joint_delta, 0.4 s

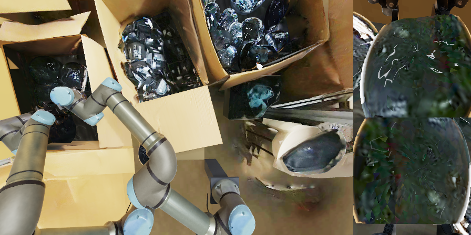R joints 134 -9 24 -117 -76 110, 544 582 239, -2 32 -95, 90 42 12, 45. L joints 133 -37 84 -131 -120 292, 493 688 242, 27 -43 -86, -90 -42 -7, 61. Camera 530 49 1089, -13 -1 -99, -3 -100 1

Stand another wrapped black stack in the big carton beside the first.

R503503499496502500499 L499506498497498500499
